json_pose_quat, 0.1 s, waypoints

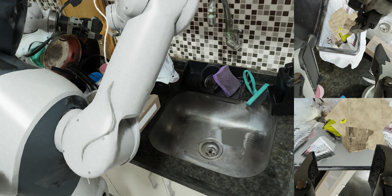R 475 -42 212, 39 19 -90, 43 -90 0, 64. L 424 84 341, 48 -74 -47, -84 -55 0, 60. Camera -171 -520 731, 57 46 -68, 45 -87 -21
{"right": {"position": [0.475, -0.042, 0.212], "rotation": [0.049, -0.950, -0.218, -0.218], "gripper": 0.064}, "left": {"position": [0.424, 0.084, 0.341], "rotation": [0.246, 0.754, -0.407, 0.453], "gripper": 0.060}}

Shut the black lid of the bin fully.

{"right": {"position": [0.469, -0.044, 0.196], "rotation": [0.050, -0.952, -0.218, -0.207]}, "left": {"rotation": [0.245, 0.757, -0.407, 0.448]}}
